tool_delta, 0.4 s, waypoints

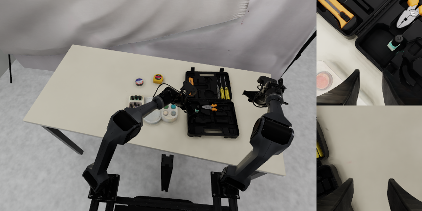R 491 825 513, 18 93 33, 89 0 -46, 40. L 131 856 523, 38 87 33, 64 2 -77, 25. Camera 962, -1 86 51, 100 2 0

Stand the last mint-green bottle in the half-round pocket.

R500500500500500500501 L537535538489502518501
